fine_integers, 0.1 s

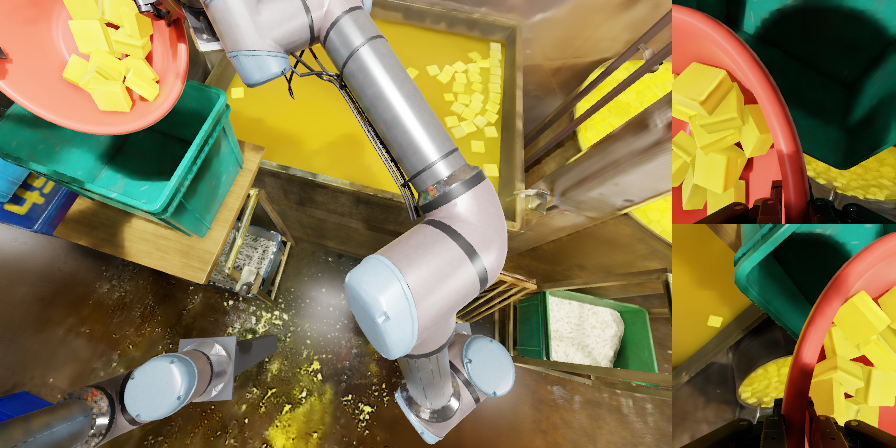R 672 270 599, 53 56 -64, -53 81 27, 18. L 585 573 597, 74 -19 -64, 1 96 -27, 18. Camera 111 -4 953, 34 -4 -94, -5 -100 3
67173,26965,59917,-5272,22839,6104,1808,58455,57289,59732,-1254,22872,-3236,1783

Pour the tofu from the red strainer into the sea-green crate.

67922,28613,59147,-5283,22358,6096,27,59194,58844,59073,-1001,22400,-3104,0
